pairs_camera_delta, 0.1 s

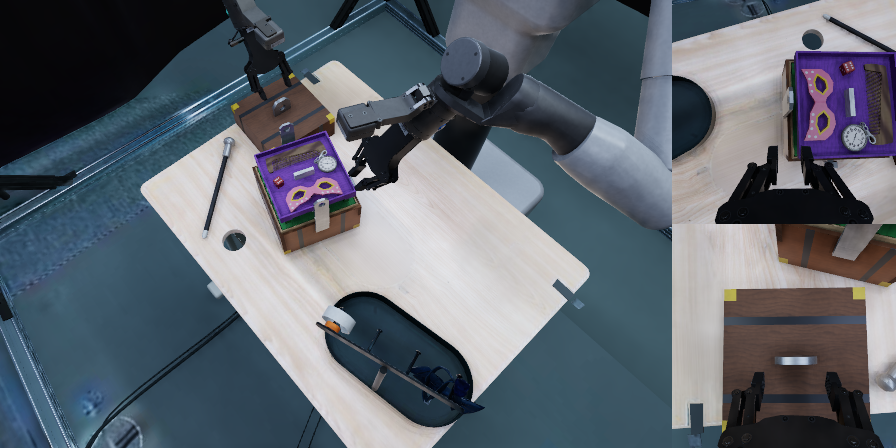R -134 -299 999, 30 74 60, -80 54 -27, 57. L 37 -76 768, -56 50 66, -35 -87 35, 22. Camera 879, 0 -45 -90

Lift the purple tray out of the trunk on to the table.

R: position x=+0 y=+0 z=+0 grip=+1 | L: position x=-27 y=-15 z=+5 rotation rx=-2.9 ry=+4.2 rz=-1.1 grip=-1
